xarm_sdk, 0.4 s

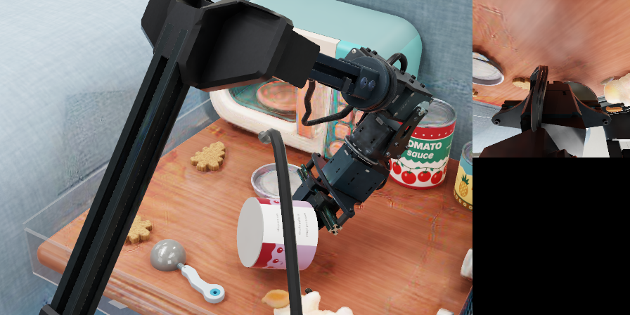R 324 14 30, -46 39 -80, -64 -77 0, 6. Camera -163 -275 495, 66 49 -57, 60 -80 0
arm.set_servo_cartesian([323.9, 13.7, 30.2, 179.8, 37.1, -40.1])
arm.set_gripper_position(99)

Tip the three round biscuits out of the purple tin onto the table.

arm.set_servo_cartesian([321.8, 12.7, 26.4, 179.5, 55.7, -41.3])
arm.set_gripper_position(0)
